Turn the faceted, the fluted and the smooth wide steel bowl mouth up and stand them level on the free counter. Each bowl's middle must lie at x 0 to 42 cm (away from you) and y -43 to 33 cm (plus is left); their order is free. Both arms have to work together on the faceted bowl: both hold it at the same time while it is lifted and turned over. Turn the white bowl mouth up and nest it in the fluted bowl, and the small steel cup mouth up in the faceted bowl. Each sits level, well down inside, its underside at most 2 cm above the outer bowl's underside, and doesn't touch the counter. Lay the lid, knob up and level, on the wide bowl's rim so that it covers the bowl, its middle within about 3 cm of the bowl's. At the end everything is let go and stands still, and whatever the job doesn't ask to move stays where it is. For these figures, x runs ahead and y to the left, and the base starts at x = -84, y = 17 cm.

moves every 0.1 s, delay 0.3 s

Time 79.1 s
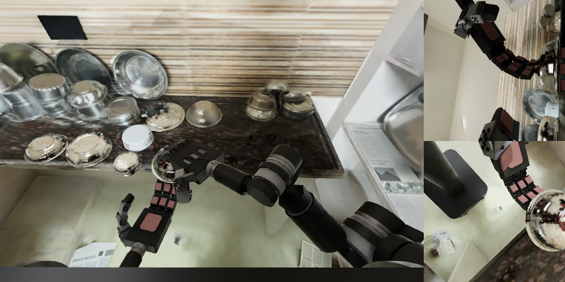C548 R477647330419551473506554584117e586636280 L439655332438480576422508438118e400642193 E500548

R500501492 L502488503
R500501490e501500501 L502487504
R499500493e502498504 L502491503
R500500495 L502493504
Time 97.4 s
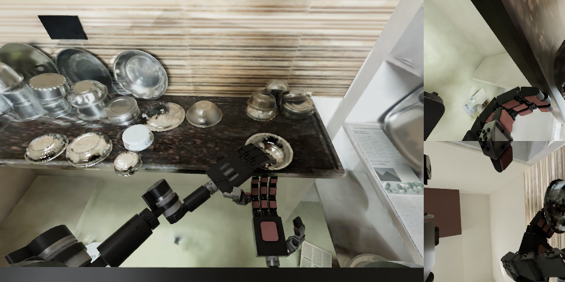C548 R563665317576461552435461565117e597651217 L536675348591527470474482405118e415643268 E500548

R512502497 L507499501499497501500
R511502495 L506498500499497501500
R511502492e516502498 L507498499498497502500
R507502494e513502501 L505498499498498501500
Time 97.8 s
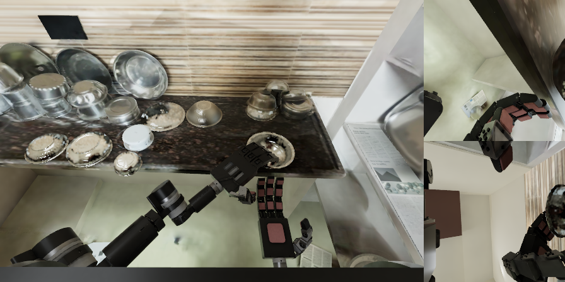C548 R569665316576461552435461565117e602651215 L540674349592529474479481404118e420642266 E500548

R502498494 L502493499499498501500
R500495492 L501489498499498502500
R500494490 L501487497499499502500
R500494490 L500487498499499502500
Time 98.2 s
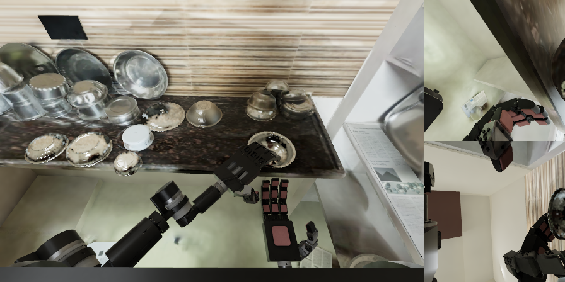C548 R572665314576460552435461565117e606652213 L542673348593530477483478404118e422641265 E500548

R501494491499500499493 L499487499
R501494492499500499493 L499486498499500501500
R501493493 L498487498
R500493493 L498486499500500501500
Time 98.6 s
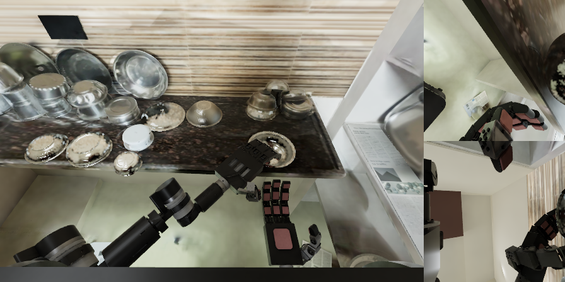C548 R572662310575460552435462565113e608651209 L542668347592532478486476404117e419642268 E500548

R500493492 L498487498499499501500
R500493493 L498486498
R500493493 L498486498499500501500
R500495494 L498489499
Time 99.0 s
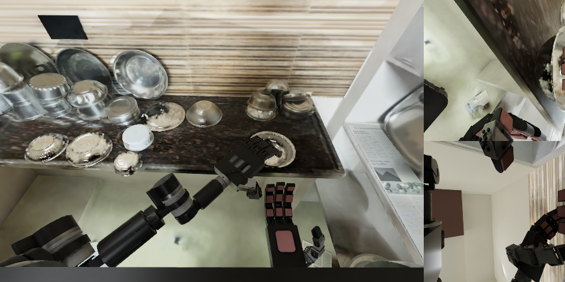C548 R572658307575459552434462565110e611650205 L541662347592533478487474404117e415641273 E500548

R500495494 L498489499
R499494493 L497488498499500501500
R500496494 L497490498
R500500497e504501502 L499495499e500501499
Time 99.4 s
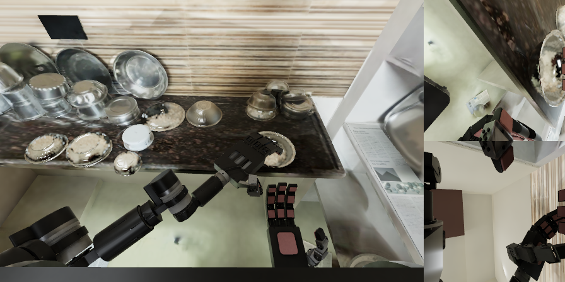C548 R572654304575459552434462565110e612649202 L540656346592534478487473405117e412639278 E500548

R499502499 Le502502495
R499502500
R500502500
R499503500
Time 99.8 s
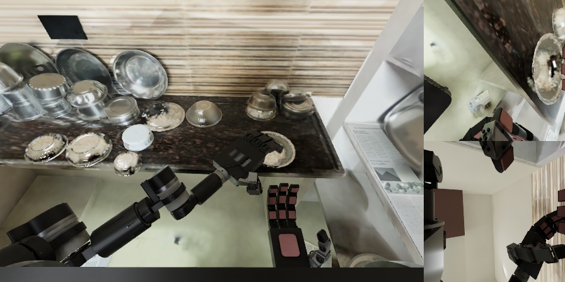C548 R572652303575459552434462565110e613648200 L540653345591535478487472405117e411639280 E500548

R499502500
hold
hold
hold
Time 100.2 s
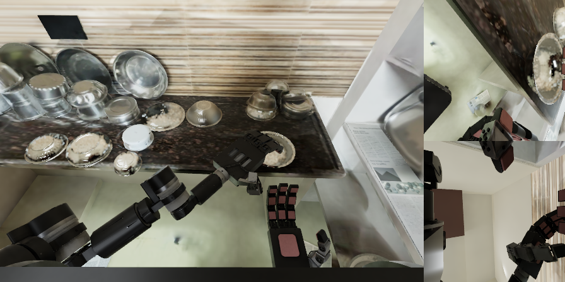C548 R572652303575460552434462565110e614648201 L540653345591534478487472405117e411639279 E500548

L496495499496499496500e495503497
L485479497485497484500e483508494
L471460495474496472500e469513490
L460448496472495468500e462514487
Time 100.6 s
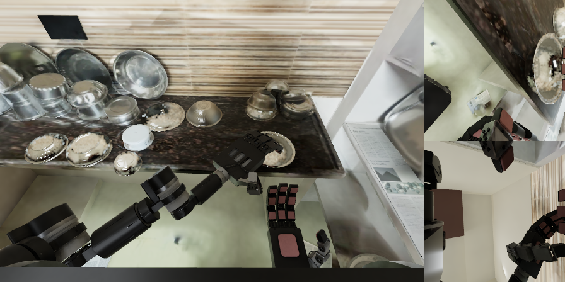C548 R572652303575460552434462566110e614648201 L539653345592533478487471405117e410639279 E500548

L458449498476496471500e465511486
L468465499486498482500e476507490
L486487500495499493500e490503496
L497498500
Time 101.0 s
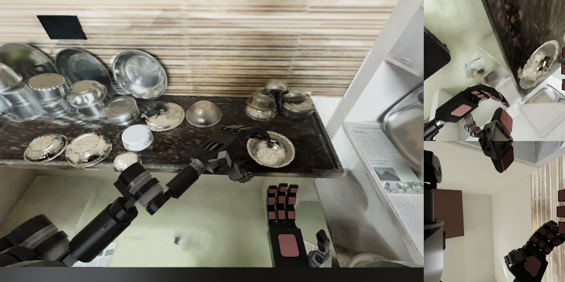C548 R569657305575460552434462566110e611653203 L524639345597485479475446420117e396648278 E500548

hold
hold
hold
L500500499498500499500e500501499
